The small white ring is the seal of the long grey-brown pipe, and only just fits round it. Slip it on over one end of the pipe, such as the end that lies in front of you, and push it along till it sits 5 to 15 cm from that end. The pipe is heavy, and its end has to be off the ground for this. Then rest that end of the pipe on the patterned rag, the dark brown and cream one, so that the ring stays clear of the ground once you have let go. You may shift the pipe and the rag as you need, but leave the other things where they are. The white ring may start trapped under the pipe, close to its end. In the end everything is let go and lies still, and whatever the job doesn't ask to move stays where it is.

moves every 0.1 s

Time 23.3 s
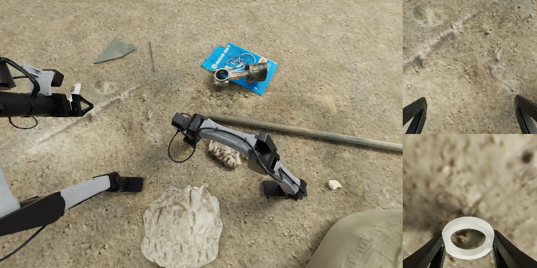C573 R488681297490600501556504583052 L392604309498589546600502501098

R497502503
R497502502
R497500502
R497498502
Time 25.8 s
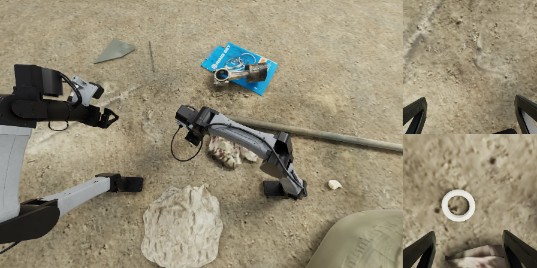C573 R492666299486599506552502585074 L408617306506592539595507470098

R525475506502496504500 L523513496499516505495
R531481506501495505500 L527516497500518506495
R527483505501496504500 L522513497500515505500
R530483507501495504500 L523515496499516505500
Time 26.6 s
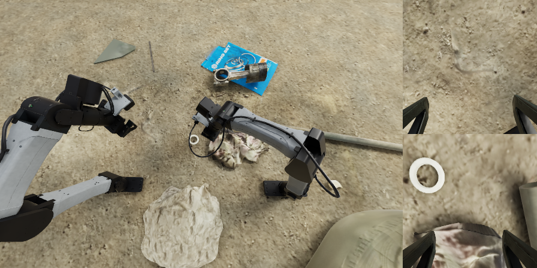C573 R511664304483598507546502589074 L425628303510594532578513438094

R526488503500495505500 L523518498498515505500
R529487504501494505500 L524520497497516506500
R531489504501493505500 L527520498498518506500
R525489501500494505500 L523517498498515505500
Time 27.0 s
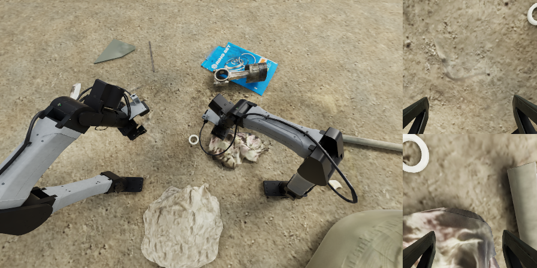C573 R521665306482598506543502590074 L433634302511596527565514426094

R527489503500494505500 L524519497498516505494
R529490503501493505500 L528521497498518505494
R525490501501494505500 L523518497498516505500
R527489503501494505500 L524521496497517506500
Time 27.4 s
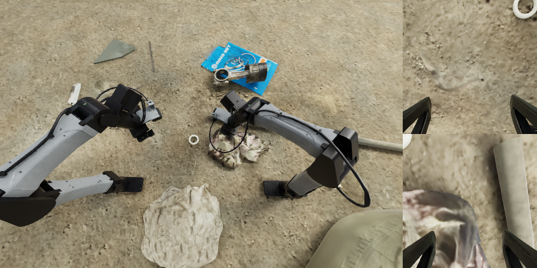C573 R530665309480598505539503592074 L441640301510597522552514416088

R529490503501493506500 L528521497498519505500
R524491502501494505500 L524517498498516504500
R526491502501494505500 L525518497498517505500
R528492502501493505500 L529518497498519505500
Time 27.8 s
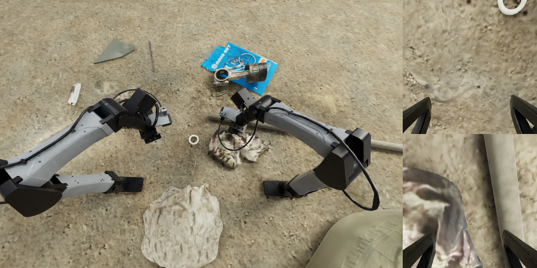C573 R539665310479598504536504593074 L448647299508598517536513408088

R523491501501494505500 L526514498499516503500
R525491503502493506500 L528513501499517503500
R528492502502492506500 L534512502500519502500
R523492501501494505500 L530509502500517501500
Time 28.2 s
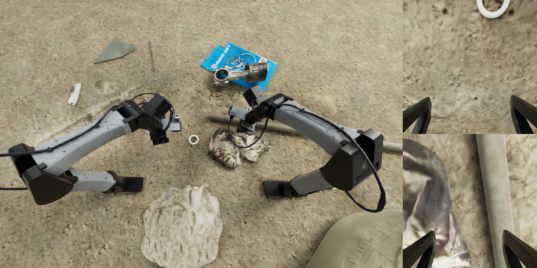C573 R549666313477597503532504595074 L455654297505599511519510402088

R525492502502493505500 L531512501500518502495
R527493501501492506500 L535512502500520502495
R523492500501494505500 L531509502500517501500
R525492501502493505500 L532512501499518502500
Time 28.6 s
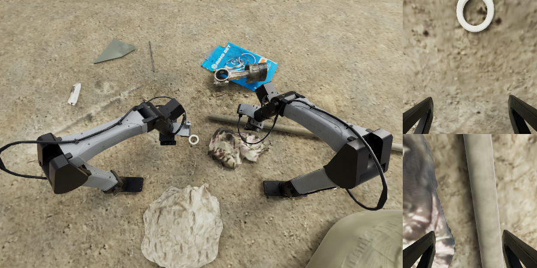C573 R558667316475597503529504596074 L462659297502600508502508400084

R527493499501492505500 L535513502499519502500
R523493497501494505500 L531510501500516501500
R523493498501494505500 L528512498499517502500
R520493497501493505500 L528510500499517501500
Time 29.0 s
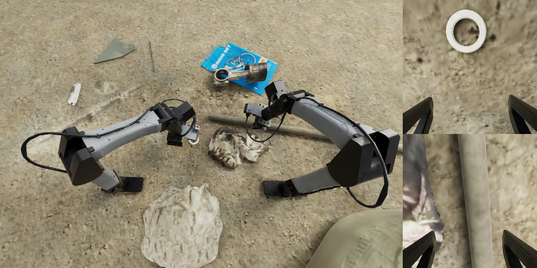C573 R566667318473596503524504597074 L470664297500600506486506401084

R522493498501494505500 L530510500499517501500
R514493496501495504500 L521508499499513501500
R510494495500495504500 L519505499499511501500
R509494495500495504500 L518504499499510501500
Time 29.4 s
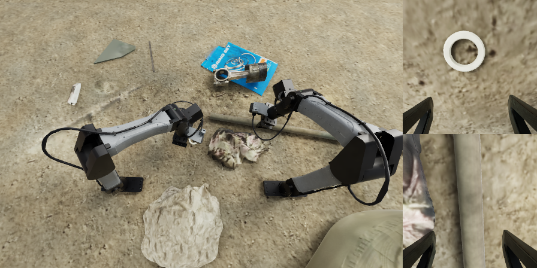C573 R572667319472596503521503598074 L475668297499600504475504403084

R510495496500496505500 L519505499499510500500
R509495497500497504500 L516506498499509500500
R507495496499497504500 L514504499499508500500
R506496497499498504500 L514503499499507500500
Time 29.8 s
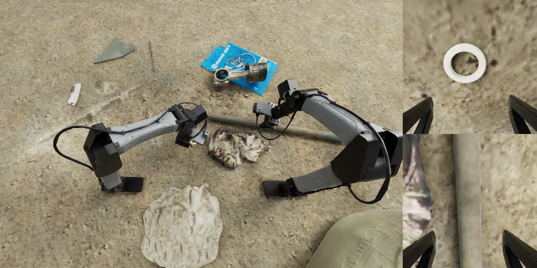C573 R576667319471596502518503598074 L478670297497600503468502405084

R505496498500498504500 L515503499499507500500
R505496499500498504500 L515503499499507500500
R504496498499498504500 L513502499499506500500
R501496498499499504500 L510501499499505499500
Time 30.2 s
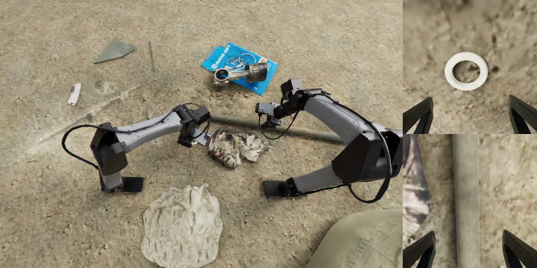C573 R578667319471596503517502599074 L481671297496600502464501407084

R499496498499499504500 L508500499500504499500
R498496499499500504500 L507499499500503499500
R498496499499500504500 L507499499
R498496499499500504500 L507499499
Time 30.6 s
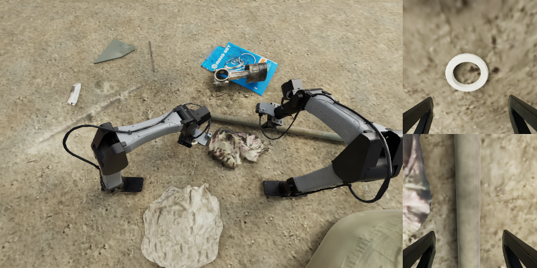C573 R578667319470595502516503599074 L481671297497600503463501407084

R498496500 L506500499
R498497501 L503500499
R499498501
hold
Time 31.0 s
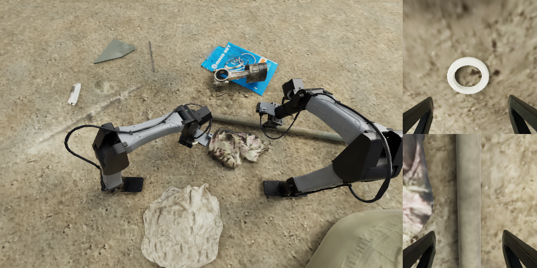C573 R578666319467594502516504599074 L482671297497600503461501408084

hold
hold
hold
R500511500 L505510499
R500521500 L509519499499501500500
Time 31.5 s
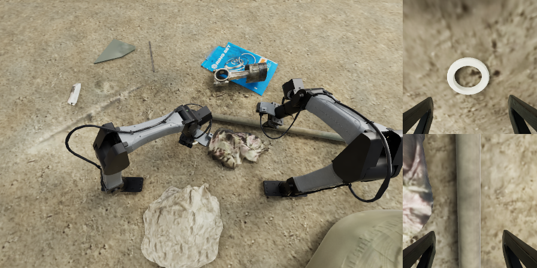C573 R578667320467594503516503599074 L483672297496600503461501408084

R501529497 L508525498
R501532491497500499500 L506523499
R501528491497500499500 L503517499
R501519492 L499512497
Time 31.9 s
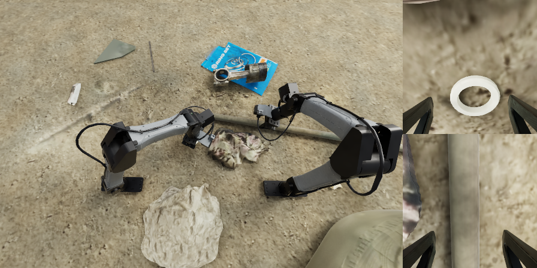C573 R578674320467594503516503599074 L486678298498600503460502408084

R501517493 L496510496
R501516493 L495509495
R501518493 L495509495
R501518492 L495508495
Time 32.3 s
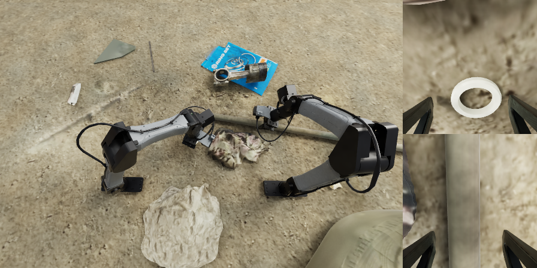C573 R578677320467594503516503599074 L486678298498600503460502408084

R501517492 L495508495
R501516492 L496506496
R501515492 L498503498
R501512492 L498502498
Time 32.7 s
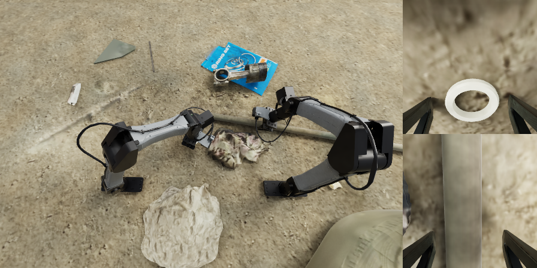C573 R578679320467594503516503599074 L485680297497600502460501408084

R501510492 L498502498
R501508493 L498502498
R501508493 L498502498
R501508493 L498502498
R501508493 L498502498
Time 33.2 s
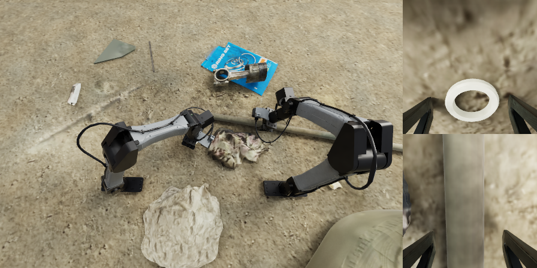C573 R578680320467594502516503599074 L485680297497600502460501408084

R501506494 L498502498
R501504497 L498502498
R500502499 L498502498
L498502498
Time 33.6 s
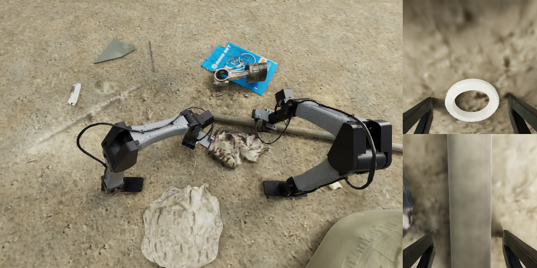C573 R578681318467594501516504599074 L485680297497600502460501408084

L498502498
L498502498
R500501500500500499460 L498502498500500500460
R500501500499500500460 L498502498500500500460
R500501499499500500460 L496502496499500501460
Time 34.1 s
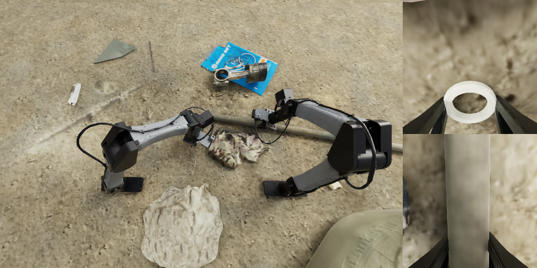C573 R578682319468595502516503599034 L485680297498600503460502408054

R500500498499500500465 L496502497499500501460
R499500498499500500467 L496502497499500501460
R499500498499500500467 L496502497499500501460
R500500497499500500467 L496502497
R500500498 L496502497
R500500497 L496502497
R495490503502500503490 L492488498
R491479509505499506490 L487474500
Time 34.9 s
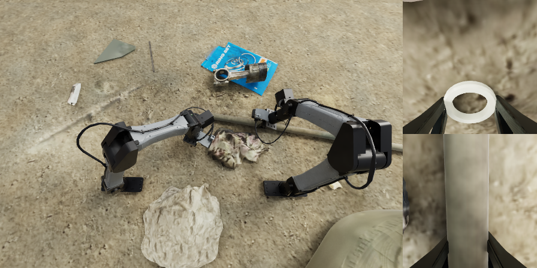C573 R578682319468595502516503599034 L484680297496600502460500408054

R487469514508499509490 L487463506498499497490
R483459520511498511490 L493454515500498491490
R481449520512498514490 L501450528500496482490
R479440522513498516490 L505449536499495476490
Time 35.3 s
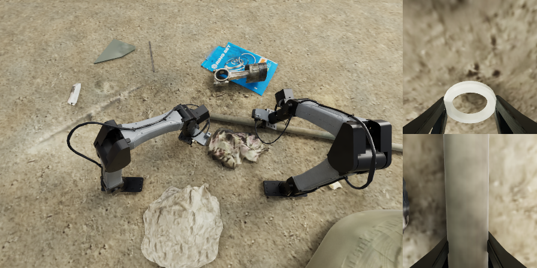C573 R578682319468595502516503599034 L480674297497600497462496408054

R480430517511499517490 L508451538498495472490
R481430519512499517490 L510459528499498478490
R482432527516500516490 L511465516501500485490
R483433536519501515490 L511470509503502489490
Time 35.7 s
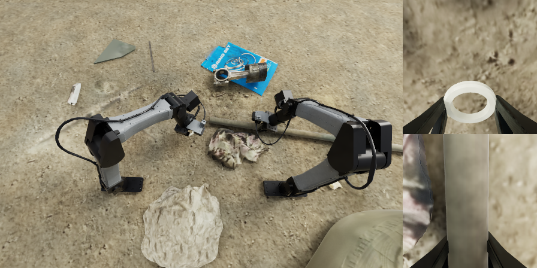C573 R577681313466594493514512598034 L480669305515598491467496406054

R484433537520502515490 L509473507504501492490
R484433538520502515490 L508474508505501493490
R483434536520501515490 L507474509505500493490
R483436534519501515490 L506476508505500494490
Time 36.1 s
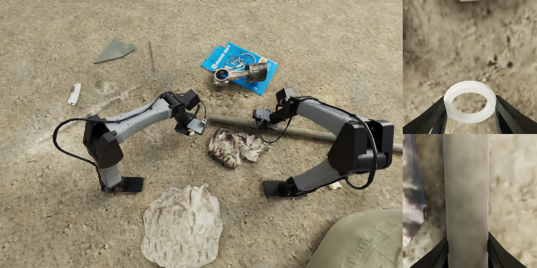C573 R578678317466594497515509598034 L481666305519598492466499406054

R483431522515501516490 L505476516501498489490
R484427510510500517490 L503479523497497484490
R484429500505500518490 L501480530494495480490
R483445501505500516490 L501479531492495477490
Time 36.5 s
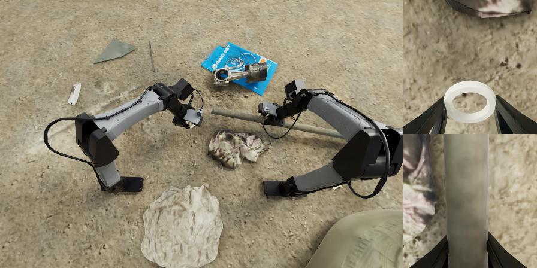C573 R578666318461592498515508598034 L482658313535593493471504404054

R483460505507501514490 L505478528491496475490
R483469507507501513490 L507479526491497475490
R483470505506501512490 L508482525490497475490
R483470505506501512490 L508485525489497475490
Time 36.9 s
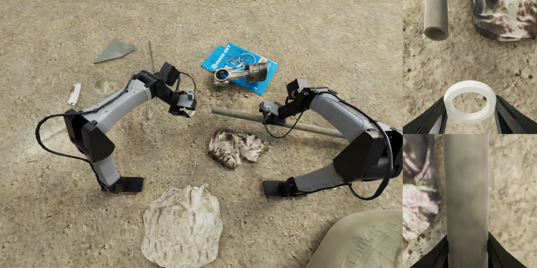C573 R579664317460592499515508599034 L483647324560580492478508403054

R483470506506501513490 L507490525487497476490
R483472506506501512490 L508496523485497478490
R483475505505500512490 L510498522485497479490
R482482502502500512490 L517503514486498484490
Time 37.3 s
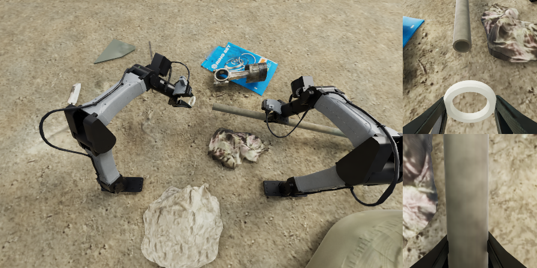C573 R579660319459591504516503599034 L485641333578562491482508402054

R482488500500499511490 L520508507487498489490
R482493500499499510490 L517513502488498494490
R483493500499499510490 L515518499489498498490
R484493500499500510490 L515521497490499500490
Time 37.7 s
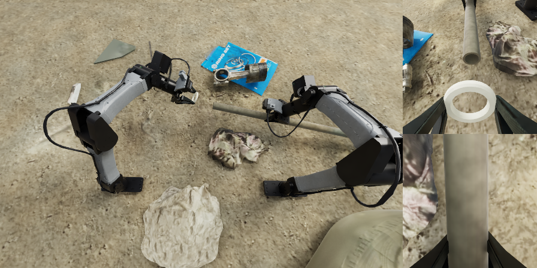C573 R579659319459591504517503599034 L489638335583554490484507401054

R484493500499500510490 L516524495491500502490
R484493500499500510490 L515525495491500502490
R484494500499500510490 L514524497492499502490
R484494500499500510490 L513523498493499502490
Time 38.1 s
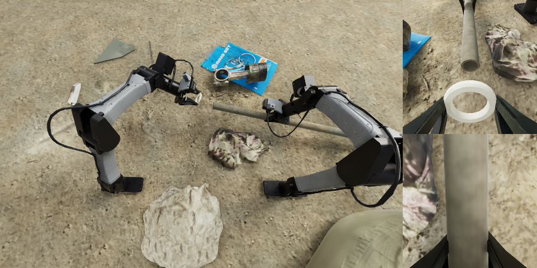C573 R579659319459591504517503599034 L493638334584553489484505401054

R484494500499500510490 L512525498492499503490
R484494500499500510490 L510526498493499504490
R484494500499500510490 L507525500493499504490
R484494500499500510490 L505524501494499503490
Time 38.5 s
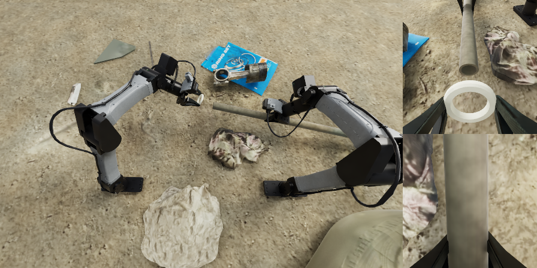C573 R579659319459591504517503599034 L495639333584553488483504401054

R484494500499500510490 L504523502494499503490
R484494500499500510490 L504524501494499503490
R484494500499500510490 L504524501494499503490
R484493500499500510490 L503521500495499503490
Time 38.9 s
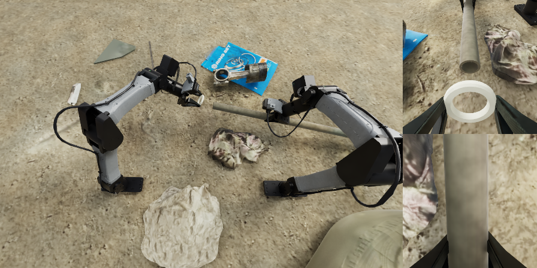C573 R579659319459591504517503599034 L495642334583554487484501401054

R484494500499500510490 L502513499497499502490
R484494500499500510490 L501505499
R484494500499500510490 L499504499
R484494500499499510490 L498504499
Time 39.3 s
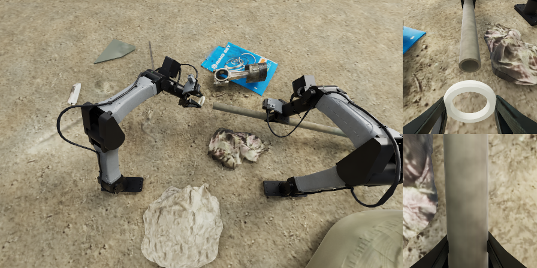C573 R579659319459591504517503599034 L496643334583554486484499401054

R484494500499500510490 L498504499
R484494500499500510490 L498503499
R484494500499500510490 L499502500
R484494500499500510490
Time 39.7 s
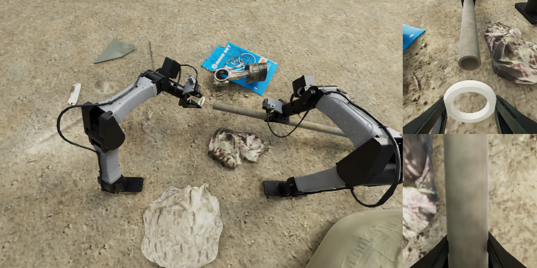C573 R579659319459591504517503599034 L496644333583555486485499401054

R484494500499500510490
R484494500499500510490
R484494500499500510490 L507500498
R484494500499500510490 L514501496
R484494500499500510490 L520502495
R484494500499500510490 L523504494498500500490
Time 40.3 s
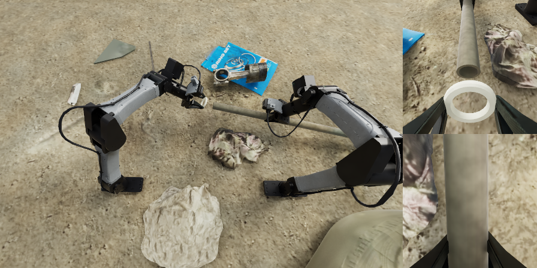C573 R579659319459591504517503599034 L500644332583554486484500401054

R484494500499500510490 L521505497
R484494500499500510490 L518503500
R484494500499500510490 L516499502
R484494500499500509490 L512494505
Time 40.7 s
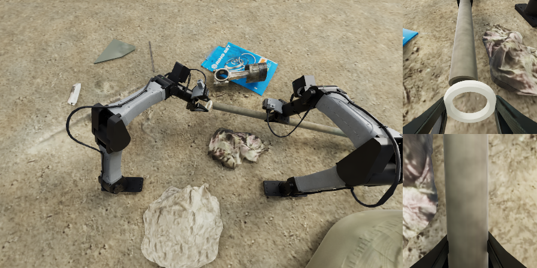C573 R579659319459591504517503599034 L505647330582555485484497401054

R484494500499500509490 L511493505501499498490
R484494500499500510490 L511494505
R484494500499500510490 L512496503
R484494500499500510490 L513496502
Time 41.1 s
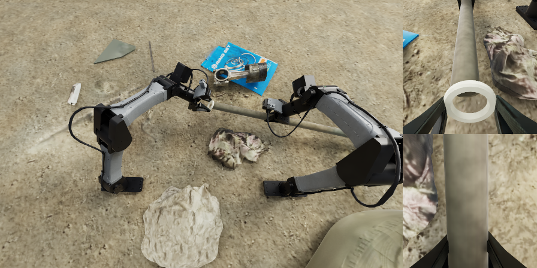C573 R579659319459591504517503599034 L508647330583554485484497401054

R484494500499500509490 L513496502
R484494500499500509490 L510495504
R484494500499499510490 L509496503
R484494500499499510490 L508496502
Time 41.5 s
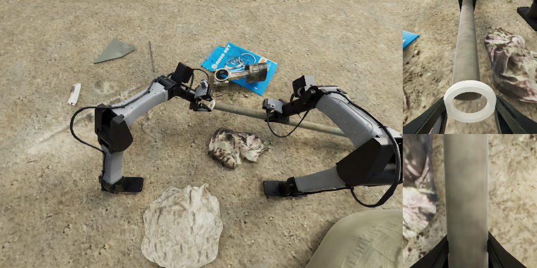C573 R579659319458591505517503599034 L508647330583554486485496401054

R484494500499500509490 L508496502502501498490
R484494499499500509490 L508497502502501498490
R484494499499499509490 L506498501
R484494499499499510490 L502498500
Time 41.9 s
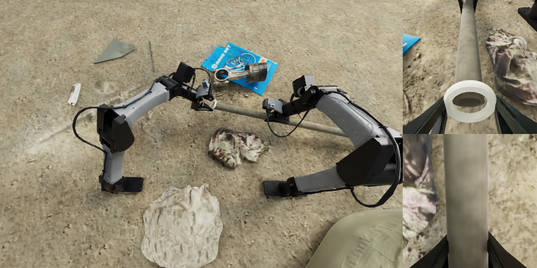C573 R579659319458591505517503599034 L510646330583554486485498401054

R484494499499499509490
R484494499499500509490 L499498501
R484494500499500509490 L499498501
R484494499499500509490 L499498501
R484494499499500509490 L499498501
R484494499499500509490 L499498501
R484494499499500509490 L499498500
R484494499499500509490 L500498500
R484494499499500509490
R484494499499500509490
R484494499499499509490
R484494499499500509490
R484494499499500509490
R484494499499500509490
R484494499499500509490
R484494499499499509490
R484494499499499509490
R484494499499500509490
R484494500499500509490 L498505501496498501490
R484494499499500509490 L497511501492495503490
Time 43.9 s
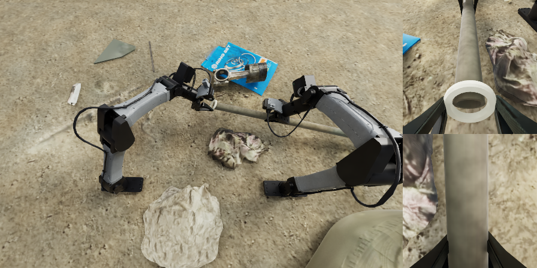C573 R579659319458591505517503599034 L511646330583553486485498401054

R484494499499500509490 L495519502487491506490
R484494499499500509490 L494528501484489509490
R484494499499500509490 L492535501481487511490
R484494499499500509490 L491541501480485513490
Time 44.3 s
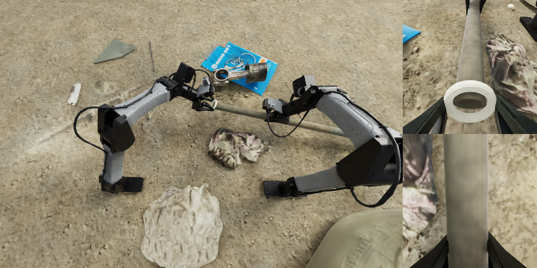C573 R579659319458591505517503599034 L511646331583553486492487401054

R484494499499500509490 L493538501479486506490
R484494499499500509490 L495536500479487499490
R484494498499499510490 L496535497477488496490
R484494496498499510490 L498534493475489496490
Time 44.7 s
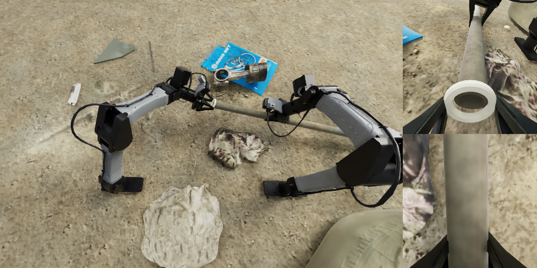C573 R579659320459591506517501598034 L511647332591538484495472404054

R483495496498499510490 L501533491474490496490
R483494496498499510490 L503532490472490496490
R483494496498499510490 L505532489470492496490
R483494496498499510490 L506531488467494495490
